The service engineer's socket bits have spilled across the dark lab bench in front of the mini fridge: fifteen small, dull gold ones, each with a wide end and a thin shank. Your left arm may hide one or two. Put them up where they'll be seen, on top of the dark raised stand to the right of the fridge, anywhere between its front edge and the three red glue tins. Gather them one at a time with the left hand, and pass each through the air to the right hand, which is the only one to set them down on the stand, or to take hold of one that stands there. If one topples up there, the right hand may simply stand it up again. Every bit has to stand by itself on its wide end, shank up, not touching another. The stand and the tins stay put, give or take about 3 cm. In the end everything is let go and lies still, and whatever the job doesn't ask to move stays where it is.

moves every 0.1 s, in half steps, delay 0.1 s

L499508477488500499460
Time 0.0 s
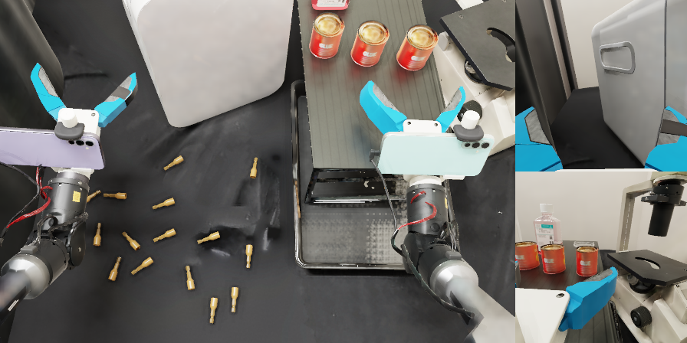C566 R567663368509502600600500491141 L427663373502498600599511498142

L499514454476500495460
L496524435470500493460
L495526426472500494460
L493532425473500493460
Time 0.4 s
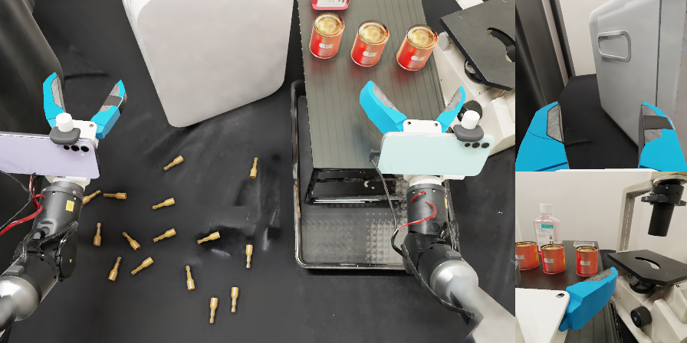C566 R567663368509502600600500491141 L427666366503511599600509496087

L492536427475498494460
L490536426478498493469
L492536427481498496484
L492536427481498496500
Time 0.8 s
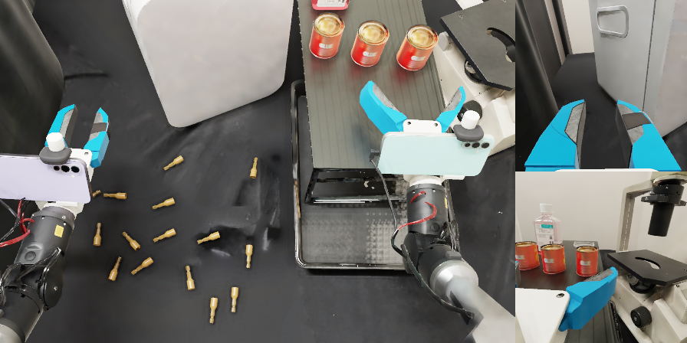C566 R567663368509502600600500491141 L426672354503525597600505495035

L492536427482498497500
L491538428482498497500
L491540428482498497500
L492540430482498497500
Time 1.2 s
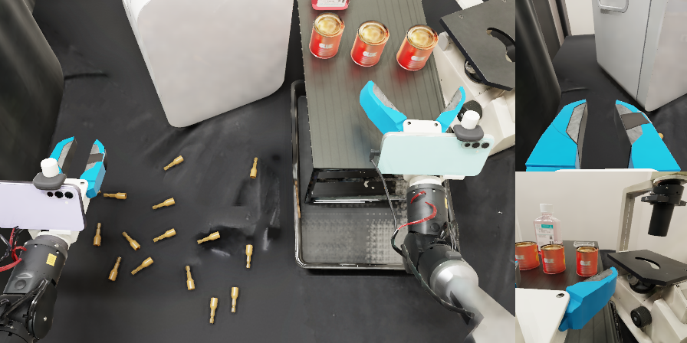C566 R567663368509502600600500491141 L425678341503535594600503496033

L492540430482498497500
L492542430484496495500
L491542428484496495500
L491544431482496497500
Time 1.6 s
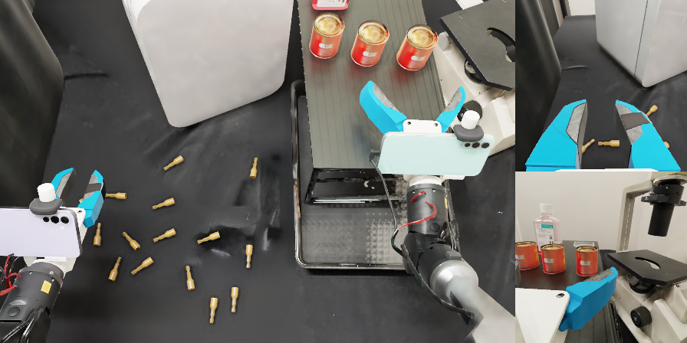C566 R567663368509502600600500491141 L424685330502544590600501497033

L491546431482496497500
L493548432481496496500
L494550431479496495500
L496550435474496495500
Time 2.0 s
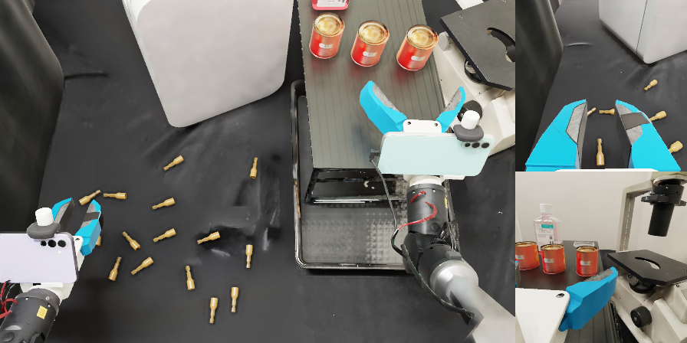C566 R567663368509502600600500491141 L423692319501553585600499499033

L497548440470496497500
L498534456475498497500
L498522466474496498500
L496518475473496500500
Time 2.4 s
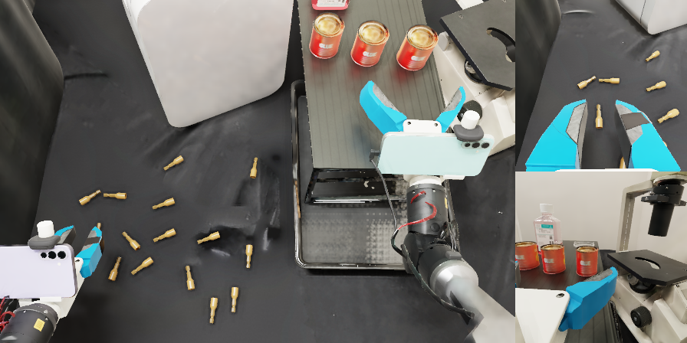C566 R567663368509502600600500491141 L423699309501565576600497501033

L497518478471496499500
L495514484478498499500
L498514486477500501500
L501514488476500499500
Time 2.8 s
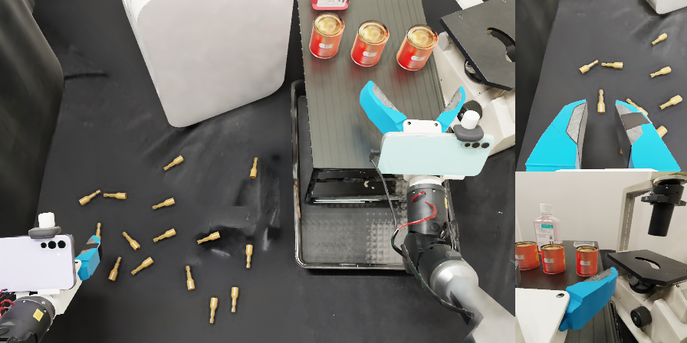C566 R567663368509502600600500491141 L422702306499575566600498504033

L501514488473498500500
L500512490476500499500
L500514490472500501500
L500516490469500502500
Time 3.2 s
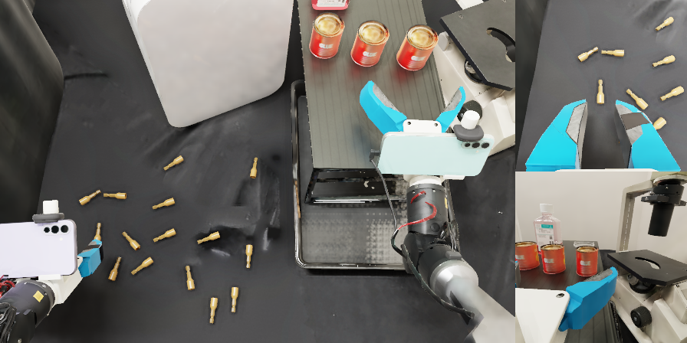C566 R567663368509502600600500491141 L422704304500583555600497505033

L499510492477498501500
L498506493487500500500
L499504494494500501500
L501500496
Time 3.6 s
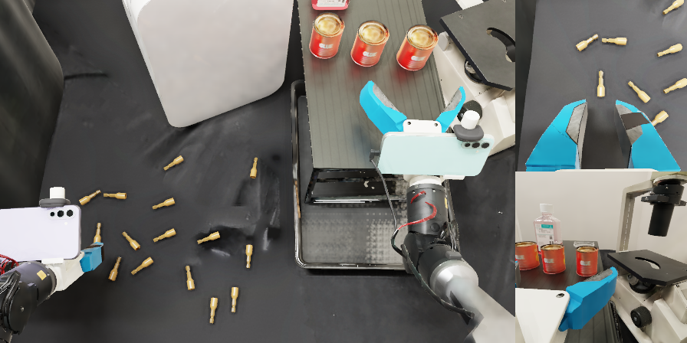C566 R567663368509502600600500491141 L422706303499589545600498505033

hold
hold
hold
hold
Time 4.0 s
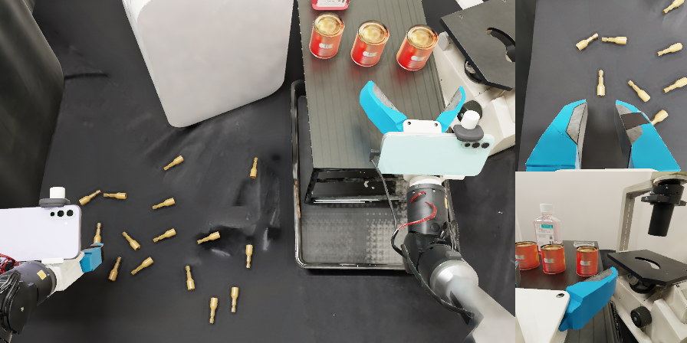C566 R567663368509502600600500491141 L422705303499589545600498505033

hold
hold
hold
L499516512486500499500
L498532523471500499500
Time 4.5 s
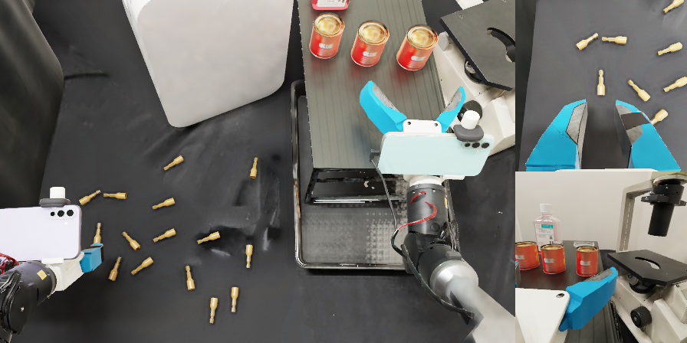C566 R567663368509502600600500491141 L422705303499590544600498505033

L499542529463500500500
L498544523461500499500
L499532512472500497500
L499528504477500498500
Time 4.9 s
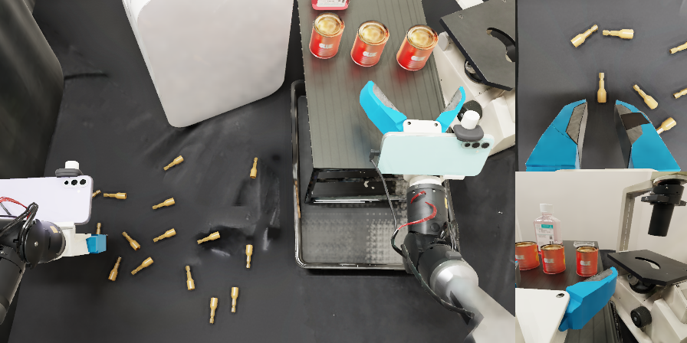C566 R567663368509502600600500491141 L422712308499597525600500505033

L503526500477500498500
L504526498478498496500
L504522498480498497500
L504520495481498496500
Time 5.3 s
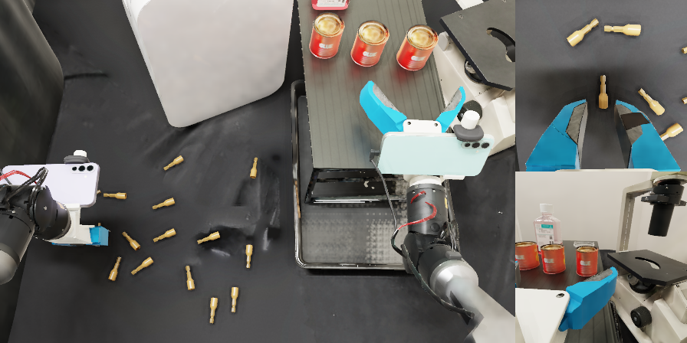C566 R567663368509502600600500491141 L421716309499599513600501505033

L504518495481498496500
L503518492481500496500
L504516491484500498500
L504510491490500497500
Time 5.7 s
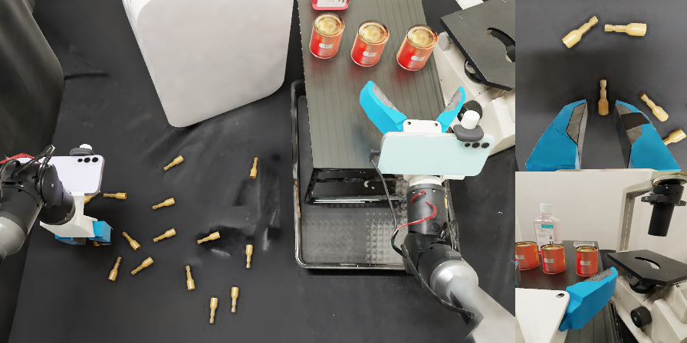C566 R567663368509502600600500491141 L421718310499600504600501505033

L504506491494498498500
L503502492
L503502492
L503502492
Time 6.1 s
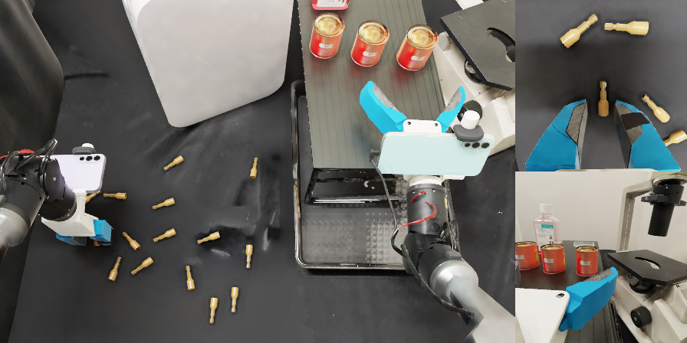C566 R567663368509502600600500491141 L421719310499600502600501505033

L503504492
L503502492
L503502492
L503502492
L502502494
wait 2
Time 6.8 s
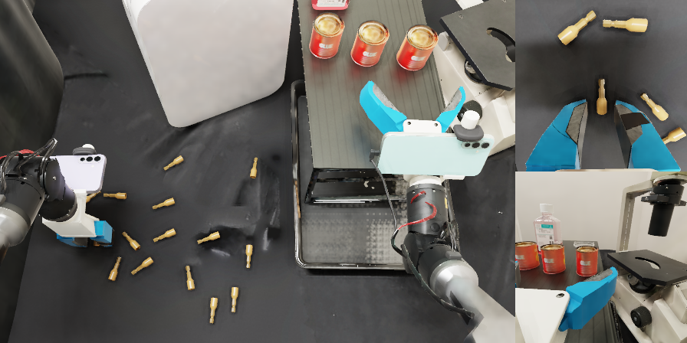C566 R567663368509502600600500491141 L422719309500600501600500505033

hold
L498504499
L498508499
L498508499
L500506497
L500506497
L501508496
L500508497
L500506497
L501506496
L501506496
R500500500500500500460 L500508497498500499479
R500500500500500500460 L500510497498500499479
R500500500500500500460 L497508498500502500484
R500500500500500500460 L496506499500502503493
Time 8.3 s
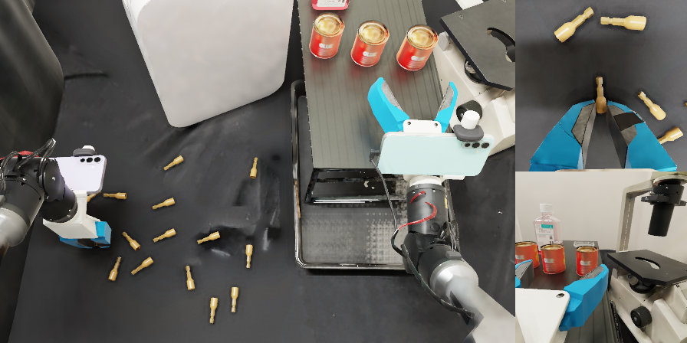C566 R567663368509502600600500491101 L422719309501600500600499506012

R500500500500500500460 L496506499500502503495
R500500500500500500460 L496506499
R500500500500500500465 L496506499
R500500500500500500480 L496506499
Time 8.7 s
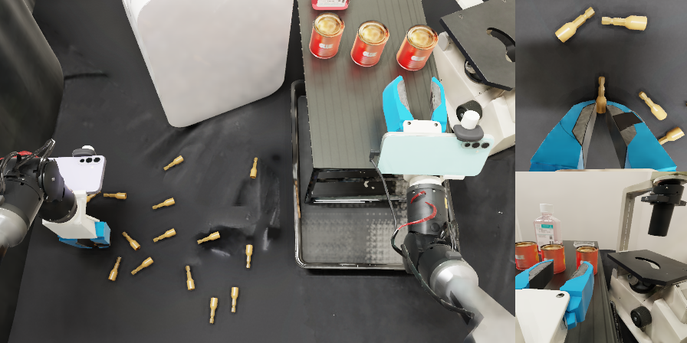C566 R567663368509502600600500491040 L422719309501600500600499506011

R500500500500500500494 L497506500
L497506500
L496506499
L496506499
R491494478490498503500 L496488499
R482488457481496509500 L497470500
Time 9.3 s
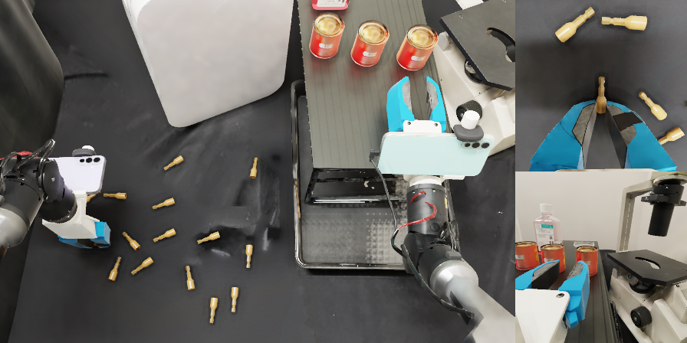C566 R567664368509503600600500491027 L422719309501600501600499506011

R470488440477494511500 L506456499506512495490
R459488435477492511500 L514442505517522487490
R453498436478490509500 L535430513527530483490
R452504437478490509500 L556428512530534480490
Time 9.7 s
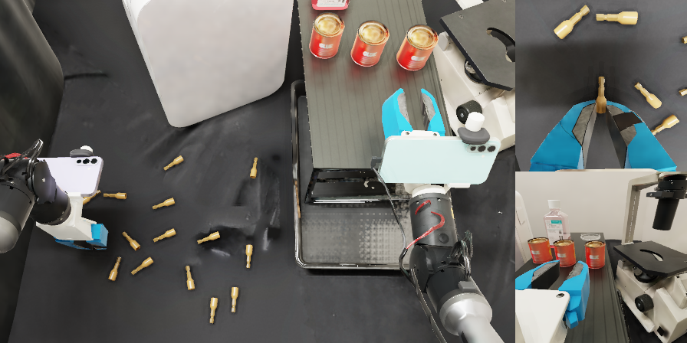C566 R562661360505515599600503494027 L423715308505600503600495500011

R464504454485492506500 L548444508524524485490
R467504458486492505500 L554446508521522488490
R463504455488490503500 L562444506521520488490
R464502458489490504500 L560446507520520490490
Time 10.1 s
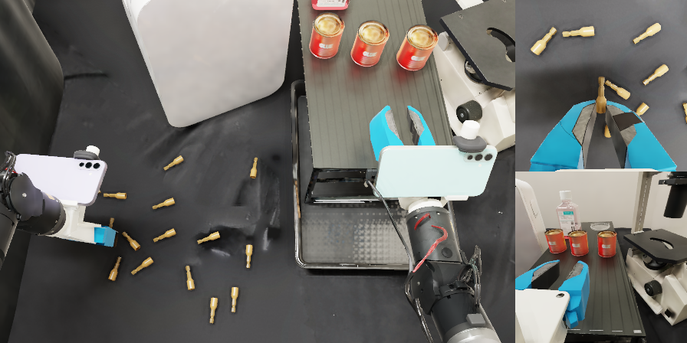C566 R556662352500524597600507498027 L431708308515598513598487485011

R459502455488488503500 L570446507523522489490
R452504450486486505500 L575444506523522489490
R461502461489488504500 L558454506519516491490
R460500460489488504500 L557454510519514491490
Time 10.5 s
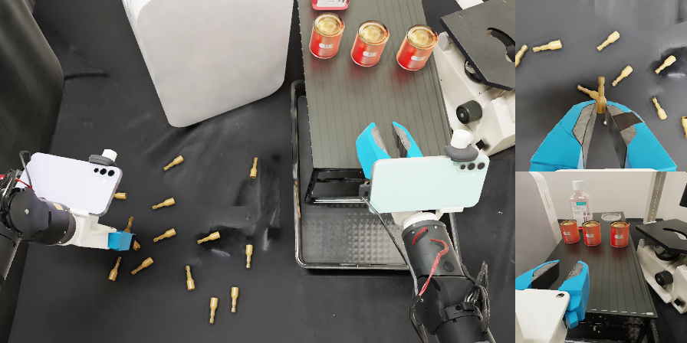C566 R549664345493532595600509505027 L441702307522596519595483474011

R453498456488484506500 L562452511520514493490
R442496447487480508500 L573448512524516491490
R438498446484478508500 L578444515527516490490
R436500445482476507500 L579444518527514490490
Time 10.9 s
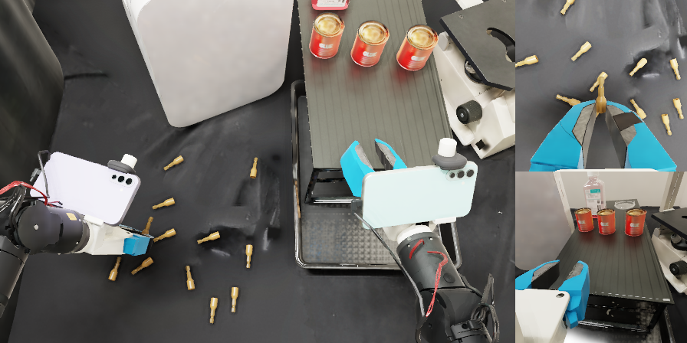C566 R542666338484539591599512512027 L450698306527594523591482463011

R433500446481474509500 L577442520527512490490
R430502446481472509500 L577444520528512489490
R430502446480472510500 L576444522528512489490
R430504446479472512500 L575444523530514490490
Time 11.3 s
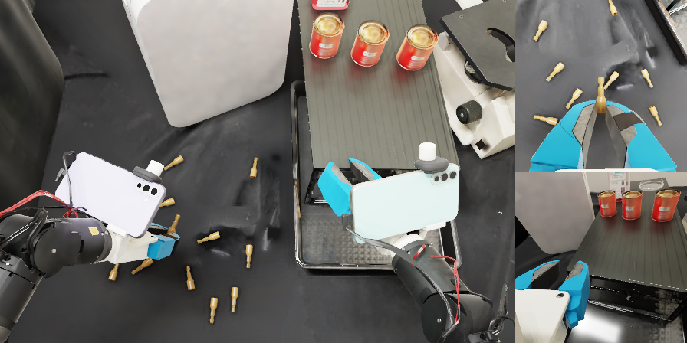C566 R531668330470549582595518524027 L463693306534590529587482454011

R432504447480470513500 L575444523530514490490
R429504448478468516500 L575444523532514491490
R428506449476466519500 L578444523533514489490
R428508452475466524500 L578444525536514489490
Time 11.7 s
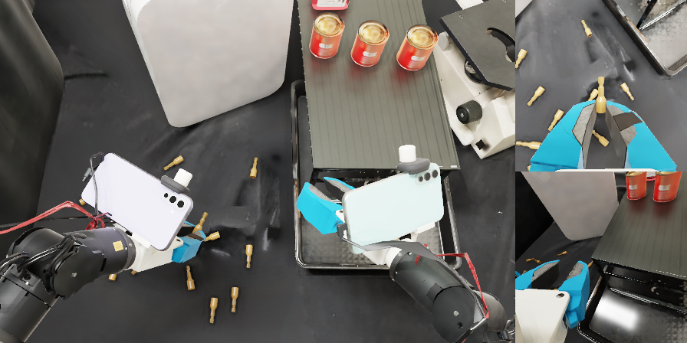C566 R521669322454555570589529536027 L474689306540585535582485444011

R434508458475470527500 L574446528536514489490
R450506470482476521500 L558450526530510490490
R461502479486482522500 L550454527530510490490
R469496485489486522500 L545456526528510489490
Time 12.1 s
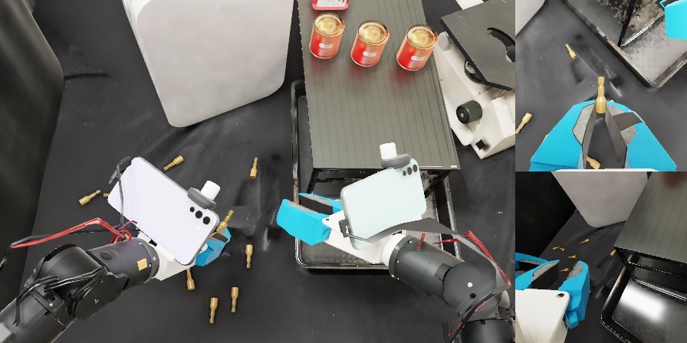C566 R512673316439557555579544543027 L484687307545579542577490437011

R471496486489488522500 L545458523528510489490
R475500484490488520500 L541456523526510489490
R477502483490490517500 L536454522524508491490
R482500487493492512500 L529454519520504490490
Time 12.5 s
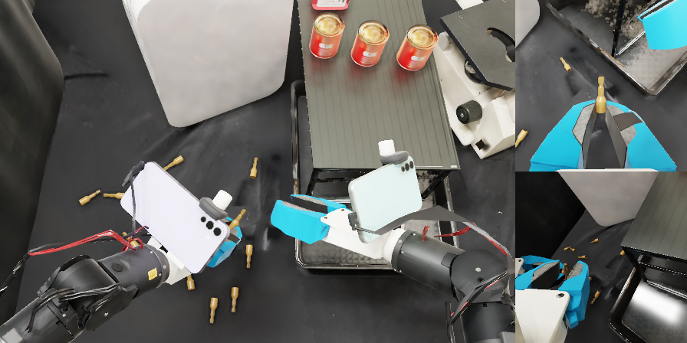C566 R509673316431553550573552544027 L488687309548575546573494432011

R484500488493494512500 L527458520522506491490
R486500489492494514500 L527460520523506489490
R484500488490494517500 L529460521526508489490
R481498489491494518500 L532460521526510489490
